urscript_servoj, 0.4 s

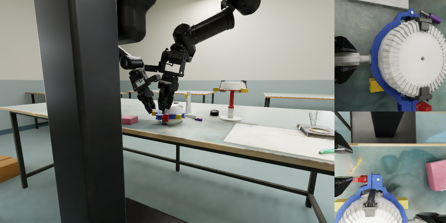R joints 99 -143 -50 -138 -84 48 -32, 153 -100 101, 0 20 -98, 100 -3 0, 39. L joints 105 140 55 -111 52 30 -6, 294 63 50, -1 -43 -90, -100 3 0, 21. Camera -479 -451 212, 87 47 -18, 47 -88 0
servoj([1.7199, -2.4958, -0.8678, -2.4119, -1.4618, 0.8373, -0.5611]) # right
rq_move(161) # right
servoj([1.8332, 2.4448, 0.9611, -1.9449, 0.9118, 0.5223, -0.0968]) # left
rq_move(205) # left

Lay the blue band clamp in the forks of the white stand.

servoj([1.5881, -2.3008, -0.7700, -2.4244, -1.1630, 0.7576, -0.2480]) # right
rq_move(159) # right
rq_move(255) # left
